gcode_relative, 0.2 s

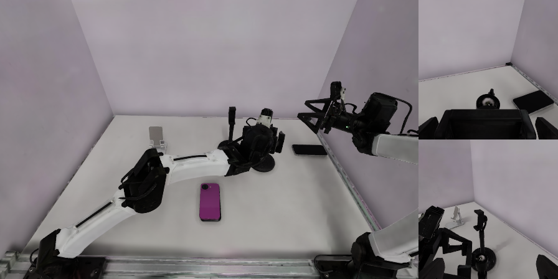R 395 -307 301, 56 83 -1, 83 -56 -1, 88. L 406 -201 200, 88 -45 -13, -45 -89 8, 93. Camera -175 8 661, 75 0 -66, 1 -100 1

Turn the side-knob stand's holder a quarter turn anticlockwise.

T1 G91 G1 X0.0 Y0.0 Z0.0 A0.0 B0.0 C0.0 S87.5
T2 G91 G1 X0.0 Y0.0 Z0.0 A0.0 B0.0 C0.0 S94.4
